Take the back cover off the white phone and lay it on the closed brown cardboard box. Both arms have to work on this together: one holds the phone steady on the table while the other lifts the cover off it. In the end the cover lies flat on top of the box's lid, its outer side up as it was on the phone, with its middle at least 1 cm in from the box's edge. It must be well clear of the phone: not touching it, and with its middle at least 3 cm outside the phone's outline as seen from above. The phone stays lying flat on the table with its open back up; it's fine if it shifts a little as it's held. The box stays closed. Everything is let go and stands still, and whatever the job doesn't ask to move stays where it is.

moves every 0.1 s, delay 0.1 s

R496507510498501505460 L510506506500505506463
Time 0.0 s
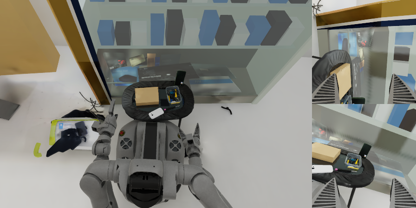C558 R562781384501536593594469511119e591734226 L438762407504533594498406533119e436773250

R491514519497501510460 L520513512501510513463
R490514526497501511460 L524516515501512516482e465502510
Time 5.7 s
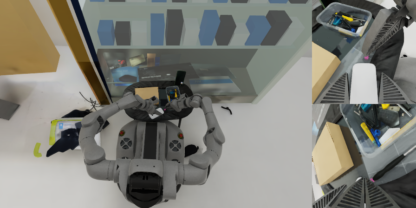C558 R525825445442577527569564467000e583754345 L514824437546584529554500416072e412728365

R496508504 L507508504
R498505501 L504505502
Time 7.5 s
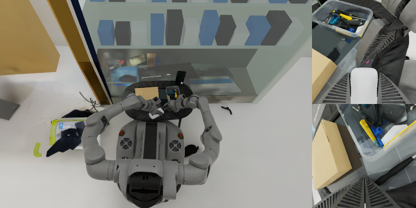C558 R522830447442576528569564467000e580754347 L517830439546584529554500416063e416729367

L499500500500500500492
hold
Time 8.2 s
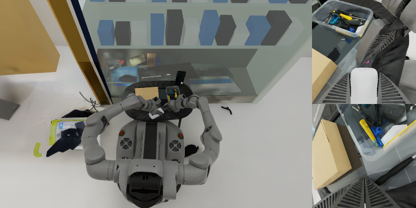C558 R522830447442577528569564467000e580754347 L517830439546584529554499416063e416730366

R496500501 L501495500504500496490
R495500499 L502496503503500496490
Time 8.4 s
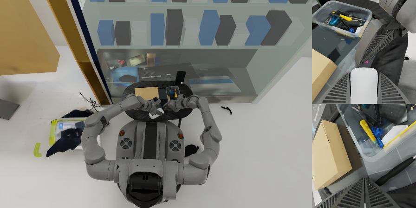C558 R522830448442576528569565467000e580754348 L517829439548582530554500416063e415730366

R495500497 L504498504502500497490
R496499498 L504498503
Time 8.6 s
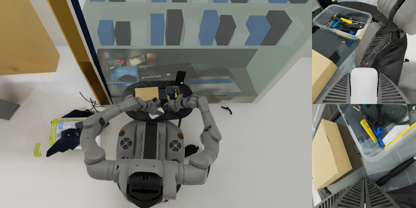C558 R521830448442577528569564467000e579754348 L518828439550581532554500416063e413731365

R497499498 L502498502502500497490
R497499498 L502497501502500497490
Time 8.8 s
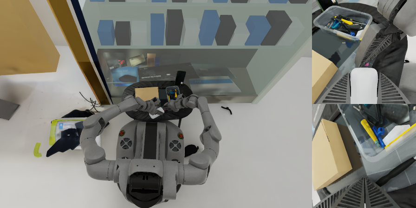C558 R521830448443577528570564467000e579754348 L518828440551580532554500416063e412731364

R496499498 L502497501502500497490
R496499497 L501496501503500496490
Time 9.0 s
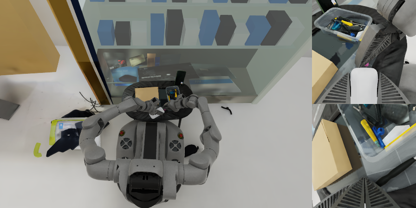C558 R521830448443577528570564467000e579754348 L518828440552578533554500416063e411732363

R496499497 L501495501503500496490
R496499498 L501495501503500496490
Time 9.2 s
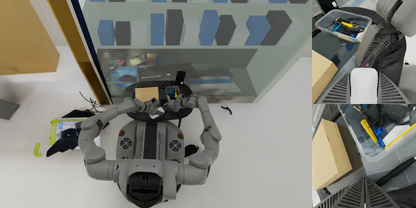C558 R521830448443577528570564467000e579754348 L518828439554577534554500416063e409733362

R497499498 L501494501503500496490
R497499498 L501493501503500495490
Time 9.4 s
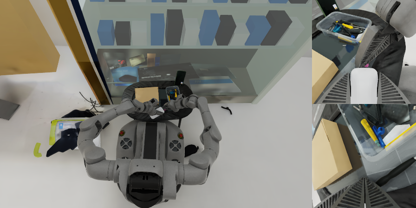C558 R521830447443577528570564467000e579754348 L518827439556575536554500416063e407734361

R497499498 L500492500504500494490
R496499497 L499491500504500495490
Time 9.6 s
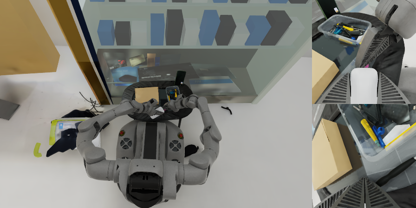C558 R521830447443577528570564467000e579754348 L518826439558572537554500416063e405735359

R495499497 L499490499503500496490
R495500497 L500487500
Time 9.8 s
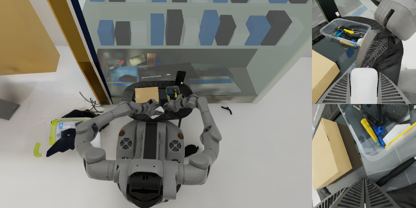C558 R521831447443577528570564467000e579754347 L517824439561569539554500416063e403735357

R495500497 L500486500500500500490
R496500498 L500492500
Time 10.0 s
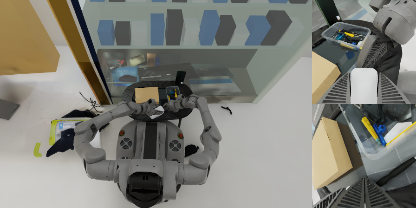C558 R520831447442577528570564468000e579754347 L517822439561568539553501415063e401735357

R497499498 L500492501499500501490
R497499498 L501492500498499501490
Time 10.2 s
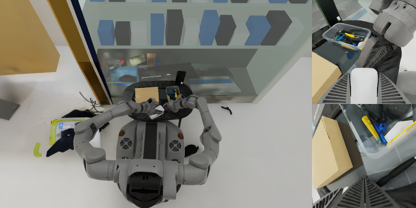C558 R520831447442577527570564468000e579755347 L517821439561569539553501415063e401734357

R498499498 L502490500498499502490
R498499499 L502492499
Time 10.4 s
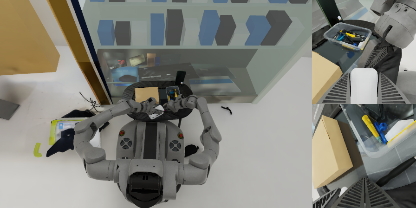C558 R520831446442577527570564468000e579755347 L516819439560570539554500416063e402733358

R498499499 L502492500499501501490
R498499499 L502494500
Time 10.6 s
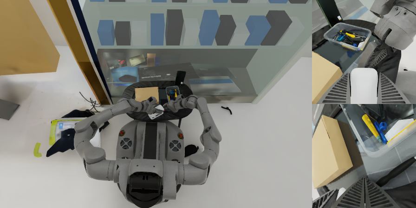C558 R520831446442577527570564468000e580755347 L517818439559571538554501416063e402732358

R498500499 L502494499499500501490
L502495498
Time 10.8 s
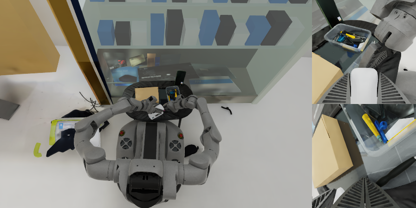C558 R519831446442577527570564468000e580755347 L516817439558572538554501416063e402731359

L502495500
L502498500
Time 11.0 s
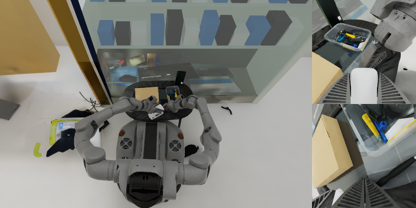C558 R519831446442577527570564467000e580755347 L516816439558572538554501416063e402731359

L502499499
L502499499
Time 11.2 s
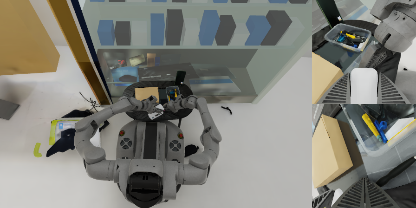C558 R519831446442577527570564467000e580755347 L517816439558572538554501416063e402731359

L502499499
hold
hold
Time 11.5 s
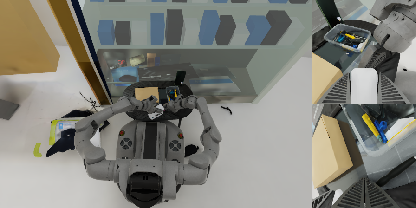C558 R519831446442577527570564467000e580755347 L517816439558572537554500416063e403731359

hold
hold
R504493499 L494494512498500502490
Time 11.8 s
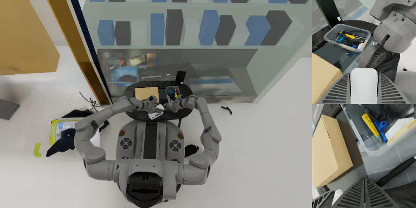C558 R519831446442577527570564467000e580755346 L517816439558572537554500416063e403730360

R509487498 L487489525497500504490
R507489499 L490489522499500503490
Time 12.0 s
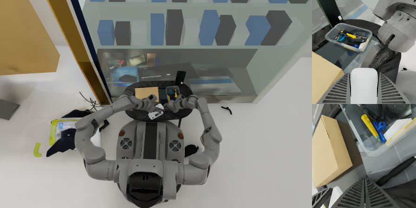C558 R521830446442577527570564467000e580755346 L516815442557574536554499416063e404728361

R506488497 L489493524500500503490
R507484496 L485498528498500503490
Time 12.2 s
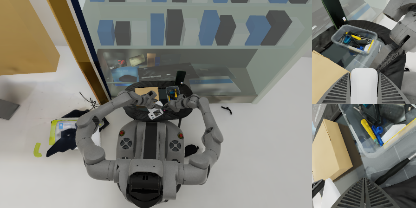C558 R523828446443577528570564467000e582755346 L514813446555575535554500416063e406725363

R505487497 L488496524
R505488496 L490495525500500502490
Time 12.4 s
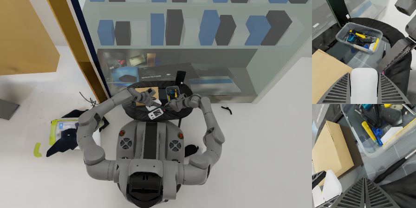C558 R524825445443577527570564467000e584754345 L511813451554577534554499416063e409722366

R506484495 L487499529
R505487496 L490497526
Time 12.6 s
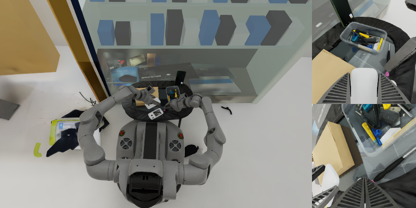C558 R526823444443577527570564467000e585754344 L509813456553578533554499416063e411720367

R505487496 L490499525500500502490
R506484495 L487503528
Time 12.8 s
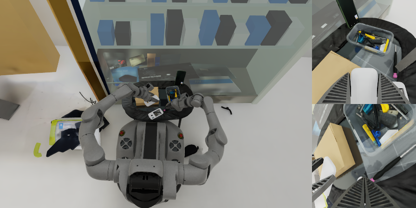C558 R527821443443577527570564467000e587753343 L506813461552579533554499416063e415718369

R505487497e513491499 L490499525500500502490
R504490497e513490499 L493501521
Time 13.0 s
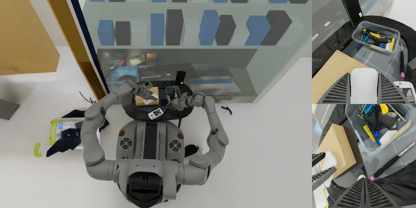C558 R528819442442577527570564467000e589753343 L504814466551580532554499416063e419716371

R506485502 L493504519500501502490
R505485502 L492505518
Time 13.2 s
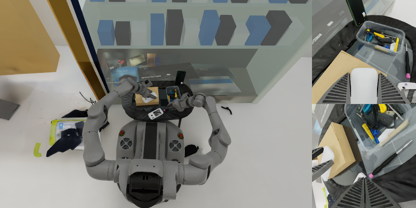C558 R529817441442577527570564467000e592751342 L502814469550580532554499416063e424714372

R503489500 L496503515
R502491501 L497502510500500501490
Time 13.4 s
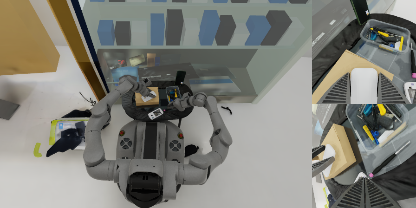C558 R530816441442577527570563467000e593751341 L501815473550581531554500416063e429713373

R502490501e509490501 L499502504
R502489500e511488500 L501502502
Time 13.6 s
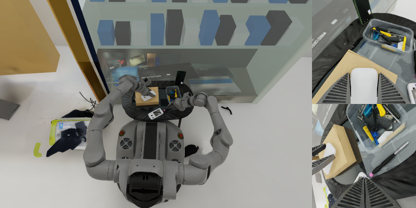C558 R530815440442577526570563467000e594750341 L500816474549581531554499416063e432713374

R504486504 L500504501
R502488503 L499504500
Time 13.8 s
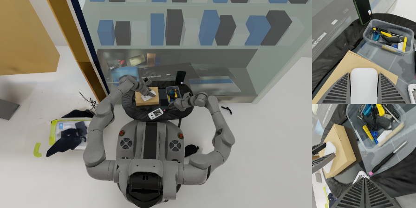C558 R531813440442577527570563467000e596748341 L500816475549581532555499416063e434713374

R501491500 L499504499
R501491500 L499505499
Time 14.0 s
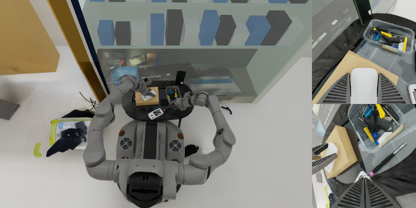C558 R532812440442577527570564467000e597748340 L501816475549581532555500416062e434713374

R501492501e506491501 L499504500
R500493502e506490502 L498505499
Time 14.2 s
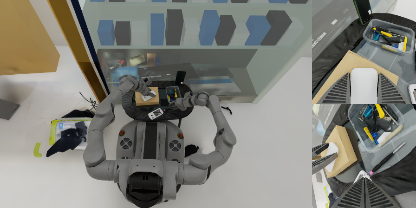C558 R532812439442577526570563467000e598747340 L501817475549581532555500416062e434713374

R500492505 L499505499
R498493504 L499505499
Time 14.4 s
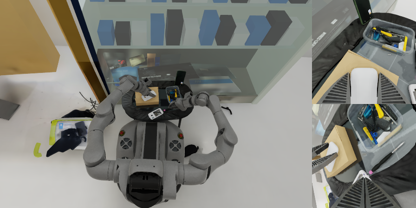C558 R533811439443577527570563467000e599746340 L501817475549581532554499416062e434713374

R497495502 L498503500
R497496501 L499503499
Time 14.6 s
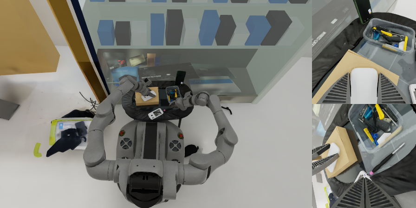C558 R533811440442577527570564467000e599745340 L501817475549581532555499416062e435713374

R498497501 L499502499
L499502500
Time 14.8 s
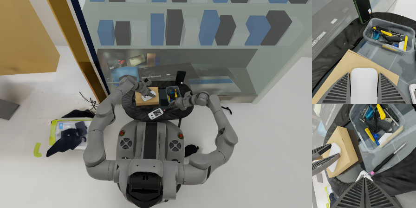C558 R532810440442577527570564467000e599745340 L501817475549581531554499416062e435713374

L497502500
hold
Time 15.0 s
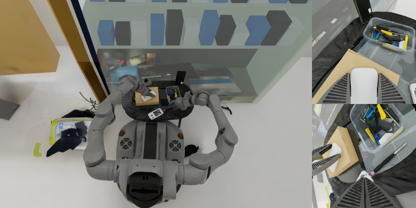C558 R532810440442577527570564467000e599745340 L500818475549581532554500416062e435713374

hold
hold
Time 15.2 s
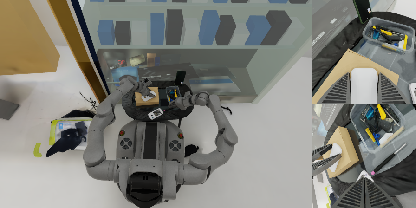C558 R532810440442577527570564467000e599745340 L500818475549581531554500416062e434714374

hold
L500500500500500500519
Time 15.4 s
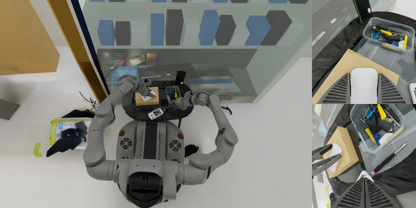C558 R532810440442577527570564467000e599745340 L500818475549581531554500416062e434714374

L500500501500500500519
L500500500500500500513
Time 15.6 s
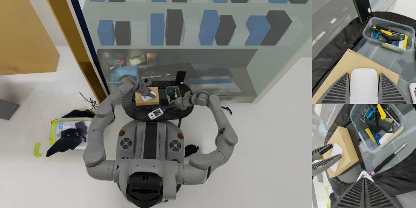C558 R532810440442577527570564467000e599745340 L500818475549581531554500416072e434714374

hold
hold
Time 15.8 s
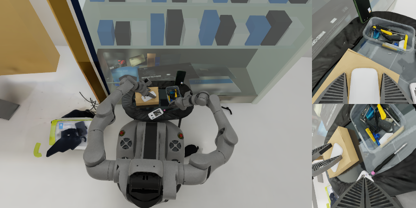C558 R532810440442577527570564467000e599745340 L500818475549581531554500416079e435714374

hold
hold
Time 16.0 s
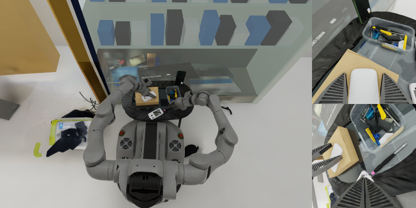C558 R532810440442577527570564467000e599745340 L501818475549581531554500416079e434714374

L499498500
L498495499
L494485496
